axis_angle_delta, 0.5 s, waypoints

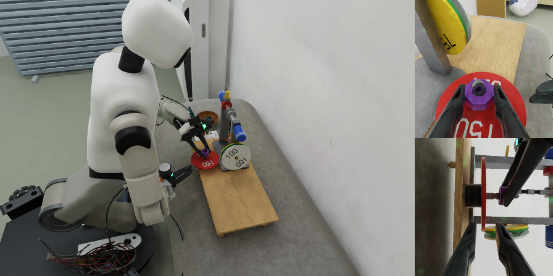R 152 -45 91, 87 48 1, -1 -1 100, 16. L 217 -5 125, 33 -88 -35, -94 -34 -4, 26. Camera 41 -712 827, 19 73 -66, 97 -25 0

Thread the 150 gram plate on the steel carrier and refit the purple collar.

right position: 0.0 0.0 0.0; gripper: 1.6
left position: 0.0 -0.1 -0.6; rotation: 0.34 -0.24 -0.91 0.1; gripper: 0.0
